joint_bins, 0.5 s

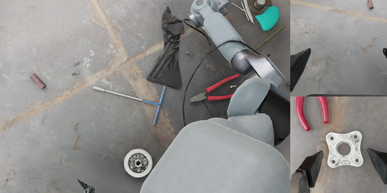R joints -61 60 45 54 99 -6 63, 266 -649 21, -8 -30 -95, -96 27 0, 69. L joints 113 -75 -30 -122 -10 15 1, 304 211 234, 81 -12 -58, -14 -99 1, 101. Camera 109 41 1453, 14 -19 -97, -81 -59 0

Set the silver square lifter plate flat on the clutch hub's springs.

131 128 126 121 127 127 123 93 128 128 128 128 128 128 128 255
